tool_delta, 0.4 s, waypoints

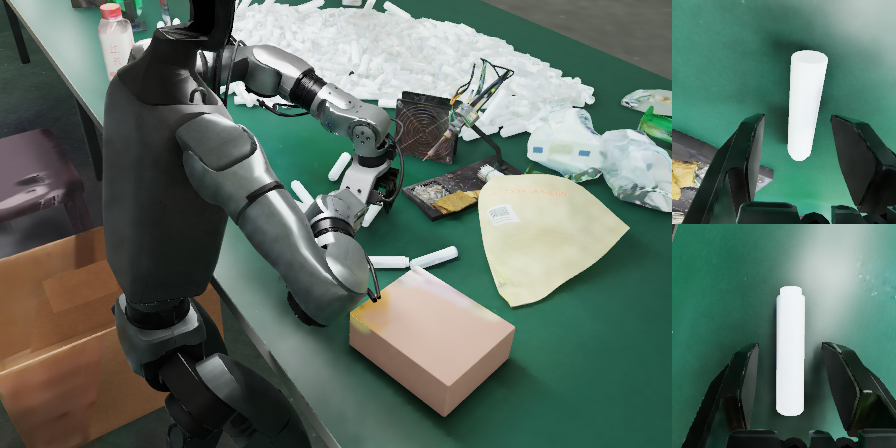R -52 675 741, -37 89 27, 62 2 79, 41. L 67 671 918, 7 99 14, -90 0 45, 42. Camera 693, 0 61 79, 100 0 0

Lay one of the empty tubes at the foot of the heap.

R499500505499501500468 L501502507499499499468
